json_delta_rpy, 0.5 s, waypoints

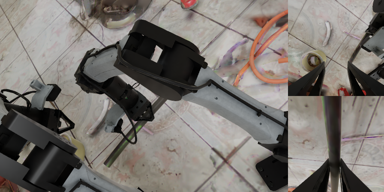R 295 112 57, -8 -4 -100, 94 33 -9, 25. L 328 311 189, 21 -20 -96, -64 -77 2, 55. Camera -215 -79 702, 66 20 -73, -30 -82 -49

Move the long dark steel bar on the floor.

{"right": {"position": {"x": -19.3, "y": -37.7, "z": 28.5}, "rotation": {"roll": 1.0, "pitch": -4.0, "yaw": -51.5}, "grip": 0.07}, "left": {"position": {"x": -0.1, "y": -0.1, "z": 0.0}, "rotation": {"roll": -0.1, "pitch": 0.1, "yaw": 0.0}, "grip": 0.55}}
